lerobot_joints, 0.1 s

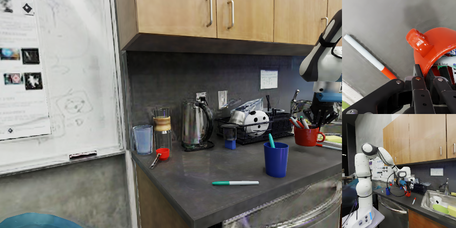R joints -24 -4 -11 -143 8 146 -6, 414 -272 97, 16 1 -99, 59 80 11, 8. Camera -104 641 313, 91 -39 -13, -40 -92 -6
{"j1.pos": -23.6, "j2.pos": -4.2, "j3.pos": -11.2, "j4.pos": -143.0, "j5.pos": 8.2, "j6.pos": 146.2, "j7.pos": -6.4, "grip.pos": 10}

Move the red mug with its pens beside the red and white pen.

{"j1.pos": -24.1, "j2.pos": -2.1, "j3.pos": -12.1, "j4.pos": -143.4, "j5.pos": 10.1, "j6.pos": 149.5, "j7.pos": -9.5, "grip.pos": 0}
